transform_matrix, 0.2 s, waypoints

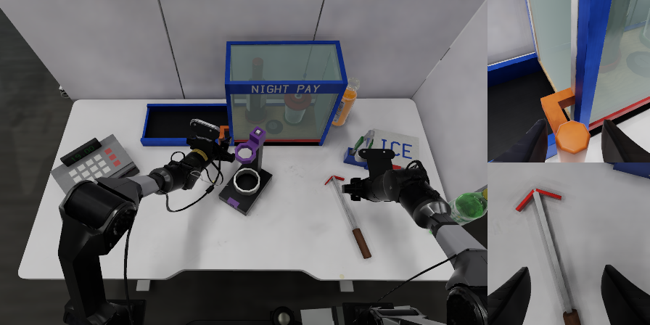R 308 -302 119, 34 1 -94, 0 -100 -1, 52. L 479 73 92, 79 -37 -49, -42 -91 1, 39. Camera -4 -9 855, 47 2 -88, 2 -100 -1
right matrix: 0.942 0.000 0.336 0.308 -0.003 -1.000 0.009 -0.302 0.336 -0.010 -0.942 0.119; gripper: 0.052
left matrix: 0.444 -0.422 0.791 0.479 -0.197 -0.906 -0.373 0.073 0.874 0.010 -0.485 0.092; gripper: 0.039

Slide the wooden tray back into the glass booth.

right matrix: 0.942 0.000 0.335 0.308 -0.004 -1.000 0.010 -0.302 0.335 -0.011 -0.942 0.119
left matrix: 0.455 -0.420 0.785 0.467 -0.209 -0.908 -0.364 0.080 0.866 0.002 -0.501 0.094; gripper: 0.040
